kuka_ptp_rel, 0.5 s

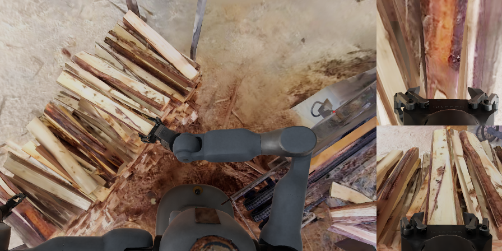R joints -146 -79 106 105 110 -19 34, 436 265 966, 38 67 -64, 87 -49 0, 76. L joints 68 28 51 -70 34 -26 -27, 75 833 843, 13 18 -97, -81 59 0, 93. Camera 220 59 1937, 23 1 -97, 4 -100 0

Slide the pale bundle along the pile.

R: PTP_REL {A1 1.39, A2 5.56, A3 -0.18, A4 6.76, A5 0.07, A6 -0.04, A7 0.61}
R: GRIP(34.8)
L: PTP_REL {A1 -0.25, A2 8.56, A3 -0.42, A4 -3.83, A5 0.12, A6 -4.49, A7 -2.04}
L: GRIP(93.7)
